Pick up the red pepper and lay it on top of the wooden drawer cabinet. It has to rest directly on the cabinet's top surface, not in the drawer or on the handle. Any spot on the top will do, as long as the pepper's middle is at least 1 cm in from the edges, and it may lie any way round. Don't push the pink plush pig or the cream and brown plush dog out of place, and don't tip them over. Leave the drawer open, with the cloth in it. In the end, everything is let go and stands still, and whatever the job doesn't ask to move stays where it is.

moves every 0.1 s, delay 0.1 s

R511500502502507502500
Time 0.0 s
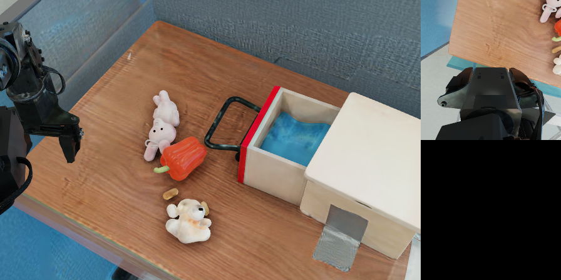C554 R450629333502599489401504514056

R523498505505515504500
R534498506505517504500
R540497508506515503500
R539497508506513502500
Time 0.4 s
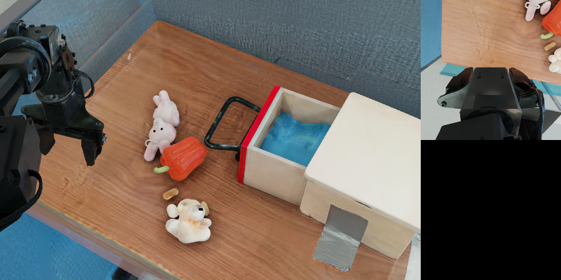C554 R460629334495600492405498530056

R526497505504509501500
R526497505504509501500
R532497507505511502500
R541497508505514502500
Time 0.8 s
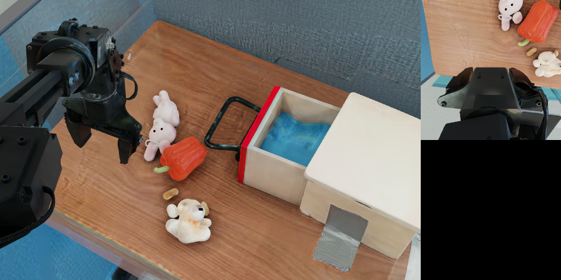C554 R469629335492600495408494539056

R527498506504509501500
R526498507504509502500
R531498510505511502500
R536500509505512501500
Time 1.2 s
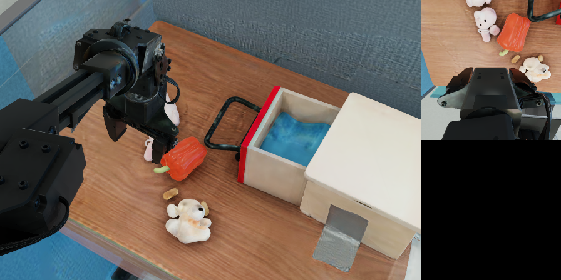C554 R482630337487599501415489552056

R526500506504509501500
R520500506504509501500
R518502507504509501500
R518502506504509501500
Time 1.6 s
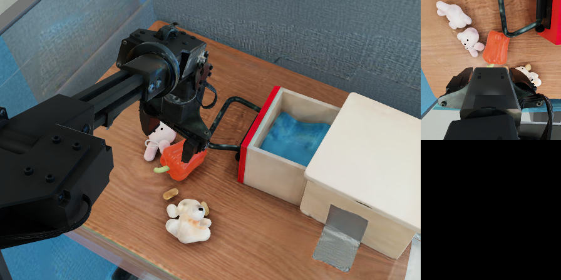C554 R489631339484599506422484561056

R515501505503508500500
R513500505503506500500
R511499505503505500500
R509501505504509500500
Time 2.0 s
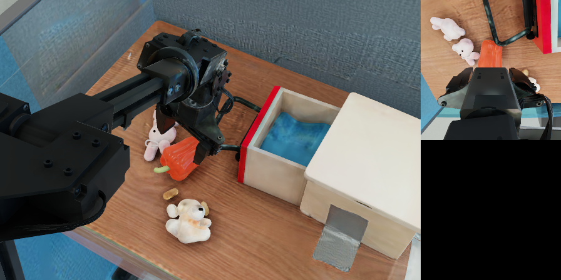C554 R492633340483598508426482565056

R508503505505512501500
R506504504504512502500
R505504501502509501500
R505502500501505500500
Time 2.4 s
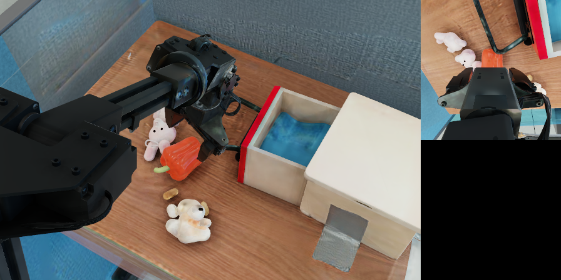C554 R494634342483597516435477573056

R504499500
R504499500
R503498500
R504498501
R503498501
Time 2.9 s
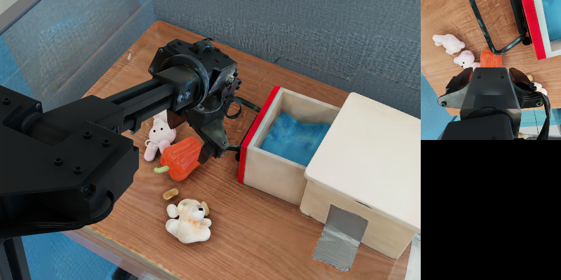C554 R494634342483597516436476573056

R502499501
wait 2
R498506503
R496513507
R494521506
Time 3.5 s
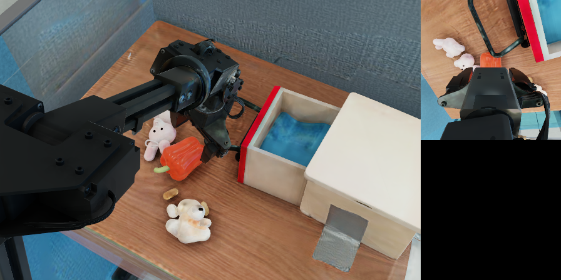C554 R496635343484597518438476574056

R494526505
R492524504
R492520502
R493513501499498500460
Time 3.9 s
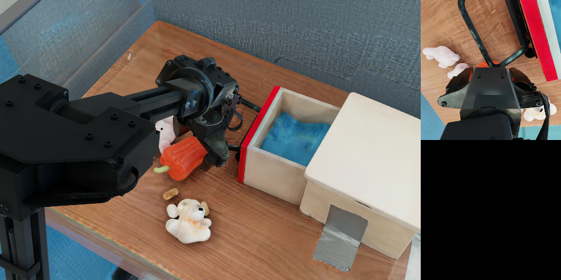C554 R495644345484597518440476576056

R494508501499498500460
R495504501500498501460
R495504500499498501462
R494496497499498500463
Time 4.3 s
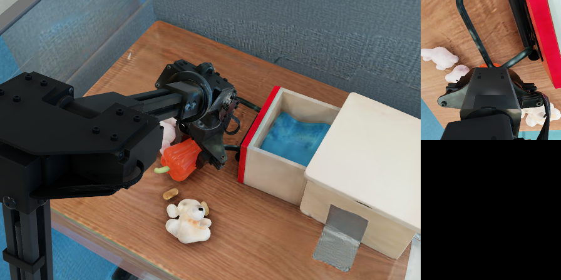C554 R495645345484597519440476576038

R492489493499498500463
R491478490
R492466491
R494464494
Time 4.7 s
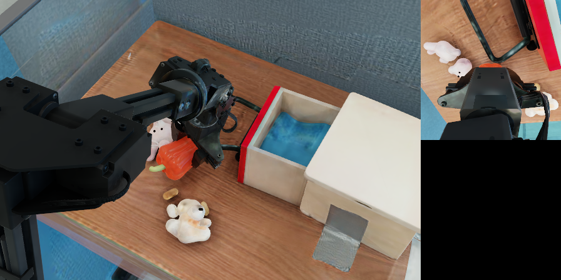C554 R493640343484597519440475576038

R496466498
R497480501
R498492501
R498498499
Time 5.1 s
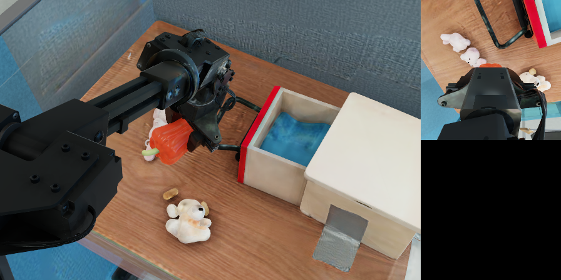C554 R493630342483597519440475576038

R497499499
R497499499
R497499499
R498499500
hold
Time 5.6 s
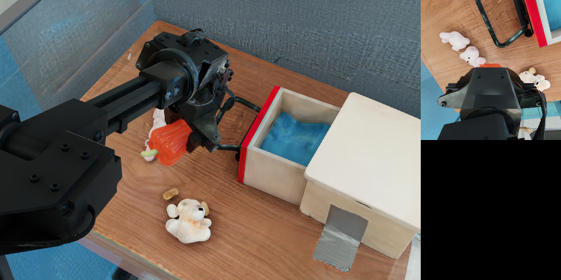C554 R492630342483597517439476575038

hold
hold
R503489500
R506479500
R524471496
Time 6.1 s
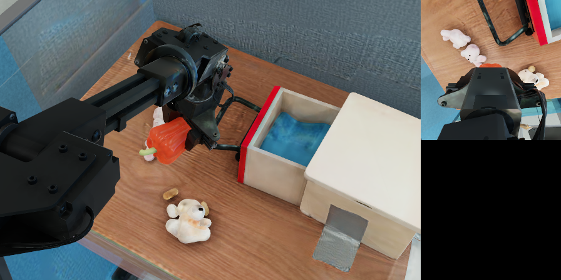C554 R492626342483597516437476574038

R541468491
R548477490501503499490
R544488490501503499490
R539494490
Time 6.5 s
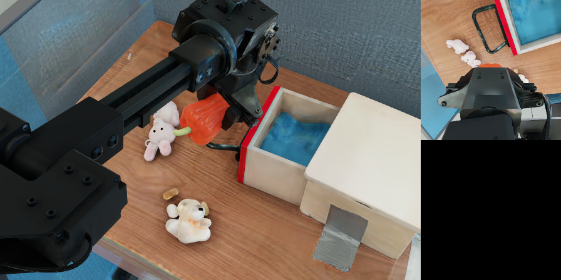C554 R506615339484597518436475573038

R528498492
R529499492
R534497491
R539497490
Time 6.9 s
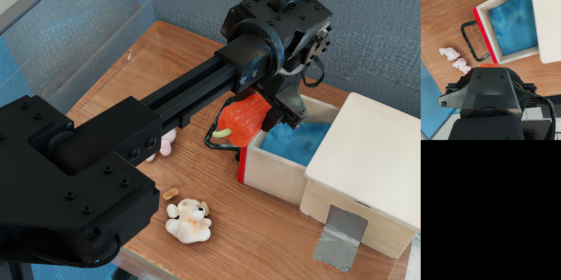C554 R518613337484597518436476573038

R529499491500503501490
R528499492
R533498492
R540498490
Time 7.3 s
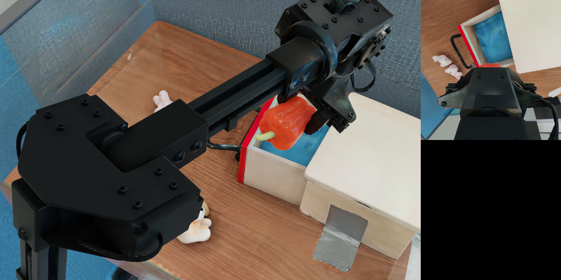C554 R530611335484597518436476573038

R530501490
R528506491
R531510491
R529511491
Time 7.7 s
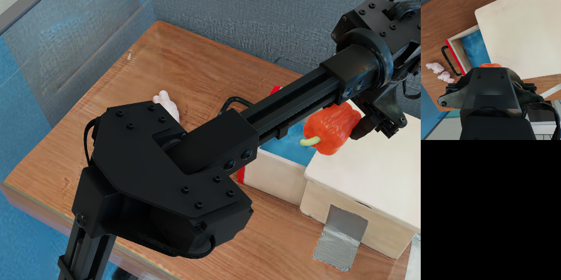C554 R540611333484597518436476573038

R521517492
R514524495
R508522497
R505517497
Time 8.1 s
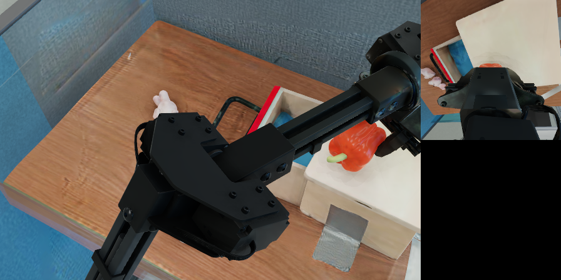C554 R546617331483597518437476573038

R504510496500501501519
R503507497500501501519
R504501497501502500516
R504496496
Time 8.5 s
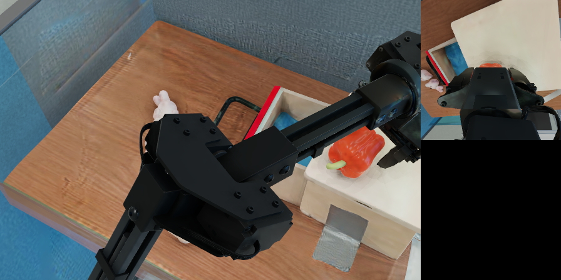C554 R547619331483597517437475573055

R507482493
R509470490
R507464487
R502467484
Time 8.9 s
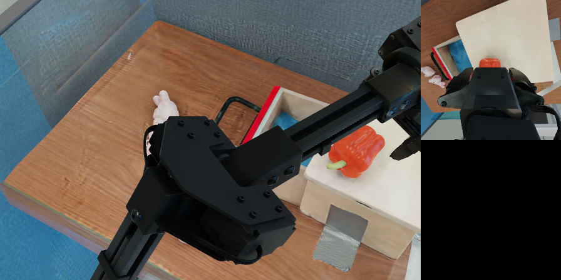C554 R548609328483597517436476573055

R501482489
R502494495
R502501497
R502502497
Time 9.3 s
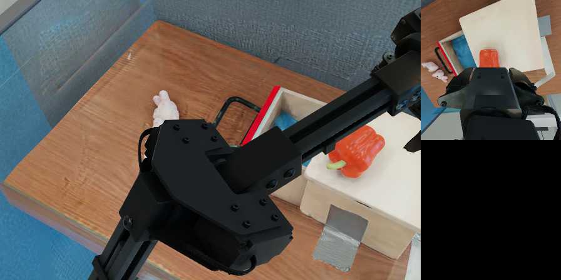C554 R548604326484597518436476573055

R502502497
R502503497
R501502498
hold
hold
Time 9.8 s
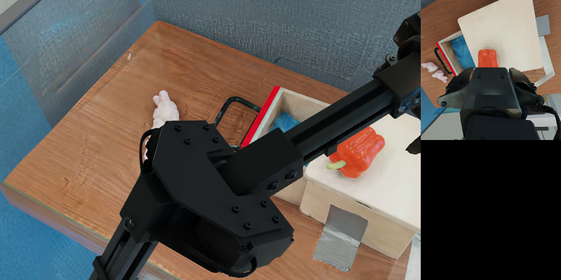C554 R549604325484597518437476574055

hold
hold
hold
hold
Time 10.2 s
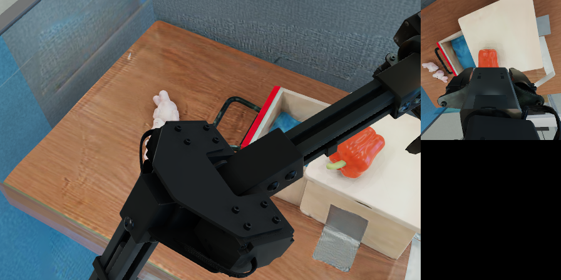C554 R549604325484597519437476574055

hold
hold
hold
hold
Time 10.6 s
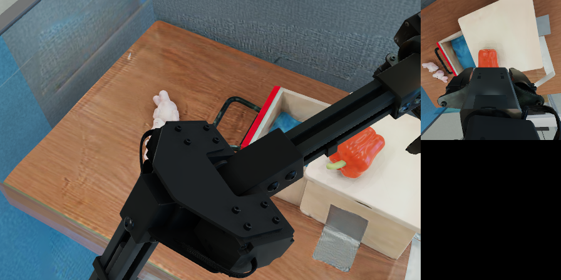C554 R549604325484597519437476574055

hold
hold
hold
hold
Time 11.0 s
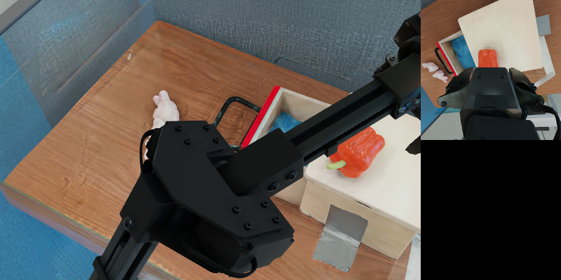C554 R549604325484597519437476574055

done
